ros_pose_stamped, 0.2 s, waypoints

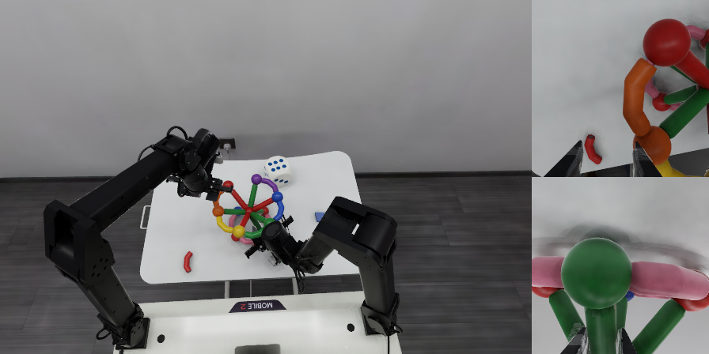R 282 -13 59, 69 43 -58, -58 81 -9, 17. L 320 126 195, 15 -4 -99, -27 -96 0, 29. Camera -101 -23 925, 54 -2 -84, -5 -100 -1
right_pose: {position: {x: 0.2825, y: -0.0130, z: 0.0594}, orientation: {x: -0.291, y: 0.841, z: 0.102, w: 0.446}}
right_gripper: {position: 0.0172}
left_pose: {position: {x: 0.3202, y: 0.1262, z: 0.1945}, orientation: {x: 0.988, y: -0.136, z: 0.076, w: 0.010}}
left_gripper: {position: 0.0295}

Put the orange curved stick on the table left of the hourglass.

right_pose: {position: {x: 0.2823, y: -0.0130, z: 0.0594}, orientation: {x: -0.291, y: 0.840, z: 0.101, w: 0.446}}
right_gripper: {position: 0.0000}
left_pose: {position: {x: 0.3309, y: 0.1065, z: 0.2015}, orientation: {x: 0.985, y: -0.157, z: 0.071, w: 0.016}}
left_gripper: {position: 0.0302}
